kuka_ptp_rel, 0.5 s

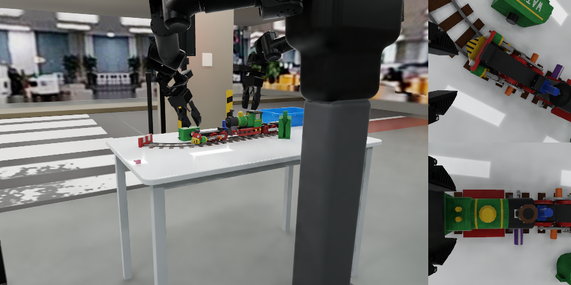R joints 95 -165 -75 -59 -30 32 60, 566 -59 147, -2 20 -98, 100 8 0, 61. L joints 102 121 76 -82 56 28 -41, 486 274 113, 11 -51 -85, -85 -49 18, 46. Camera -729 828 344, 86 -46 -23, -47 -88 0

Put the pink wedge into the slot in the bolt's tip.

R: GRIP(61.5)
L: PTP_REL {A1 -1.96, A2 -5.03, A3 -0.44, A4 -2.86, A5 4.35, A6 11.20, A7 4.11}
L: GRIP(45.9)
